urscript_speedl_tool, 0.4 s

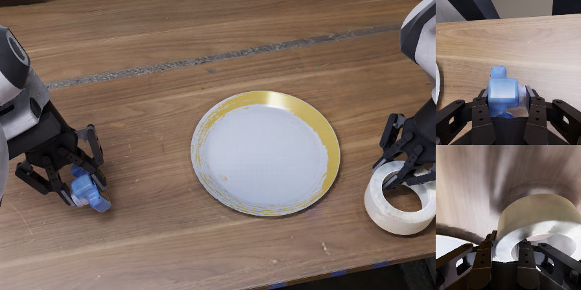R 279 817 480, -46 87 -19, 41 1 -91, 23. L -210 792 439, 43 83 -36, -88 30 -37, 42. Camera 864, 0 84 55, 100 0 0

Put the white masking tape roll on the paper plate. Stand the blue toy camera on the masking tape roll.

speedl(in_tool([-0.022, -0.001, -0.041, 0.00, 0.00, 0.00]), a=5) # right
rq_move(254) # right
speedl(in_tool([0.041, -0.025, -0.071, 0.00, 0.00, 0.00]), a=5) # left
rq_move(248) # left
